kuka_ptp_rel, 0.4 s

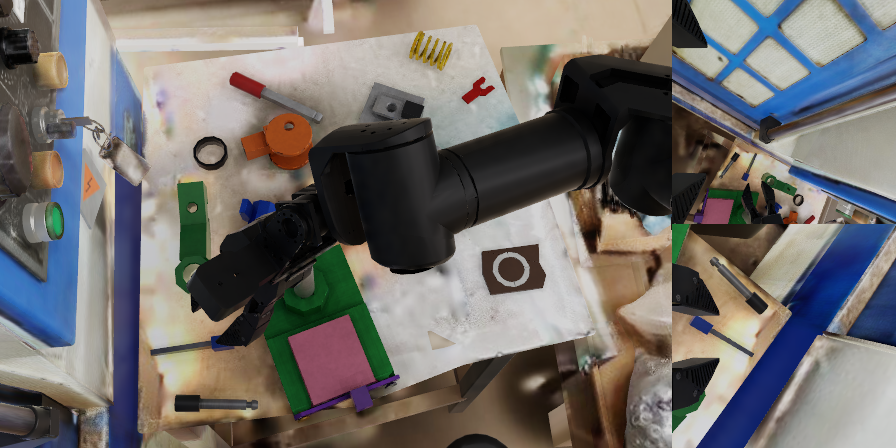R joints -57 -49 64 -123 -31 61 37, 444 -45 109, 18 48 -86, 98 -10 15, 41. L joints 136 39 -172 -118 -164 69 48, 265 234 528, 54 -9 -84, -16 -99 0, 108. Camera 169 35 1039, 26 -26 -93, -71 -71 0

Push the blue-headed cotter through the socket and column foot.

R: PTP_REL {A1 5.84, A2 8.87, A3 -9.96, A4 4.47, A5 -6.80, A6 17.73, A7 -14.03}
R: GRIP(41.5)
